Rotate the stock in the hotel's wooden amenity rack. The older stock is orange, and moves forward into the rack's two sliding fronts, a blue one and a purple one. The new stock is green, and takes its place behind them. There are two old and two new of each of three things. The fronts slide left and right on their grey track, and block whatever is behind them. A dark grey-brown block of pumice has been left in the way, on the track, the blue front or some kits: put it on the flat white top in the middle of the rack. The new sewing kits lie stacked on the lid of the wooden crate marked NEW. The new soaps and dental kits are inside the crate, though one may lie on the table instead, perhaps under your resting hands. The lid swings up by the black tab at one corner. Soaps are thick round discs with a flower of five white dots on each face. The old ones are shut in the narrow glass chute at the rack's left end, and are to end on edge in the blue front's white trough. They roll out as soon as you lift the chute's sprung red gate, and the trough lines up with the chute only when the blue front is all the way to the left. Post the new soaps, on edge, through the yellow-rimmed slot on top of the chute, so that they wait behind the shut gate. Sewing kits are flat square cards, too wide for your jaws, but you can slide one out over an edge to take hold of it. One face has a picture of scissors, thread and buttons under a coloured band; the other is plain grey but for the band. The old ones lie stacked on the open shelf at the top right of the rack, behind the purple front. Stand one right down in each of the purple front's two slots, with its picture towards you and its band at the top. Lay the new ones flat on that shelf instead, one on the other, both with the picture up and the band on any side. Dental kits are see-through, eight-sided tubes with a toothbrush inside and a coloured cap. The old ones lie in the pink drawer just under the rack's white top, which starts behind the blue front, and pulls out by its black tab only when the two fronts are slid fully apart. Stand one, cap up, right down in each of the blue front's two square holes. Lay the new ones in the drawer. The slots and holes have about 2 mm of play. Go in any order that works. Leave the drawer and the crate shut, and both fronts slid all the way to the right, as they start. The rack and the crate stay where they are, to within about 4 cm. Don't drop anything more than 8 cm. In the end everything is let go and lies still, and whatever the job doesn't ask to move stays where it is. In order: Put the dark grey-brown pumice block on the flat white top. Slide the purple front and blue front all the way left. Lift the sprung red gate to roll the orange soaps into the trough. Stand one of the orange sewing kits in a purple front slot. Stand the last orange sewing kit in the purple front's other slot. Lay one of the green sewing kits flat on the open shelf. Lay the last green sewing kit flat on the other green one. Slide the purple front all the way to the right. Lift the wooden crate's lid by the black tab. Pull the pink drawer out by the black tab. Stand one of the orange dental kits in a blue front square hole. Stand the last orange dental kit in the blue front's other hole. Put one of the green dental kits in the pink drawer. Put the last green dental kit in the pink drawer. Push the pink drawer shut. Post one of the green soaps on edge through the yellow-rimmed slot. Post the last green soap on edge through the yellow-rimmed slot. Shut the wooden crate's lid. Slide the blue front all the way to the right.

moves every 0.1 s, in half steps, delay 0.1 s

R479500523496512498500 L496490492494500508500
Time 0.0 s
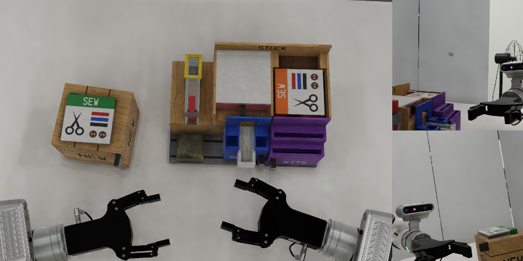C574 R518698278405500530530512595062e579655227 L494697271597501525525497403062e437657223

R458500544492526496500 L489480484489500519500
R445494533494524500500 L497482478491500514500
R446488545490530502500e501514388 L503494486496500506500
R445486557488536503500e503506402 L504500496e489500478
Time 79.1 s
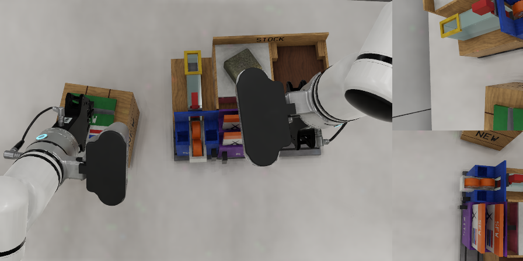C574 R537677305493598517486482597013e588582265 L462692313509577564494564424013e407608254

L458482464502510496500
L460486462502510496500
L462480450504516492500
L453480444504516492500
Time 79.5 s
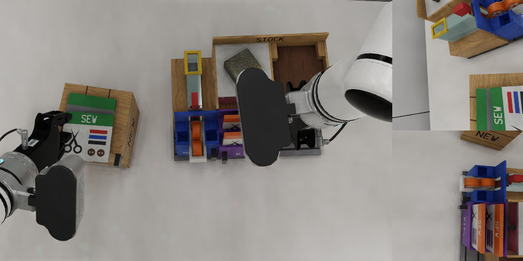C574 R537677305493598517486482597013e588582265 L455688304519575564490566426025e395600239

L451484442510516490500
L455488438515518487500
L457508434519518487500
L465520436523518485500
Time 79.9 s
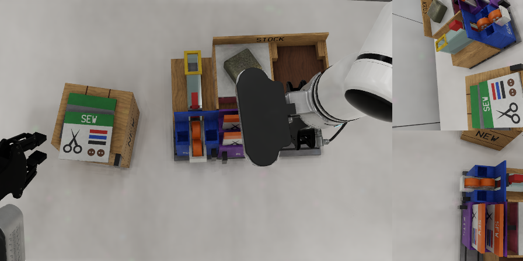C574 R537677305493598517486482597013e588582265 L447682294537562569486577438025e391601206

L477528435523514481500
L485528437523512477500
L506520460527510473500
L517518481531508475500
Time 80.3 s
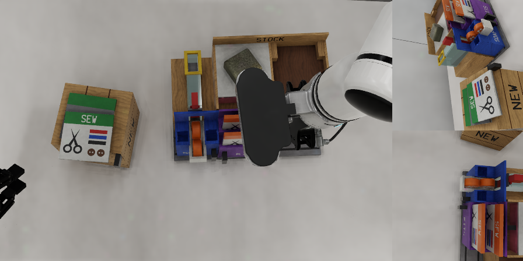C574 R537677305493598517486482597013e588582265 L441687284549547573486587453025e403622178

L530522505533504480500
L535522520533500484500
L533514522525500487500
L527508521518500491500
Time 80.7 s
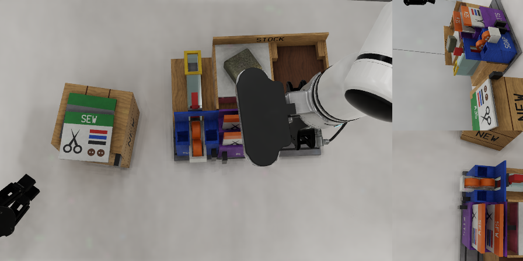C574 R537677305493598517486482597013e588582265 L445693284555525580494596474025e417641179

L521508519516500495500
L519510515512500495500
L517506515510500496500
L513502513510500496500
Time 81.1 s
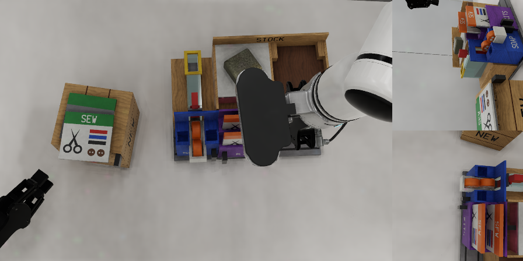C574 R537677305493598517486482597013e588582265 L448696287555516582497598483025e422647184

L511502512508500496500
L510502510508500498500
L510502510508500498500
L510504510508500498500
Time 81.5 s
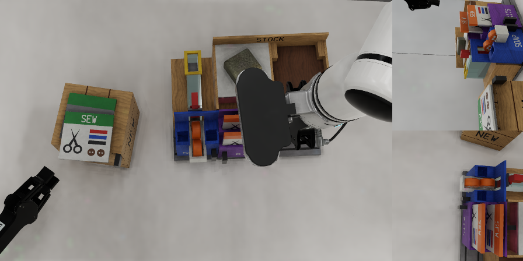C574 R537677305493598517486482597013e588582265 L450698288555511583498599488025e424650189

L506500508
L504496506
L502496504
hold
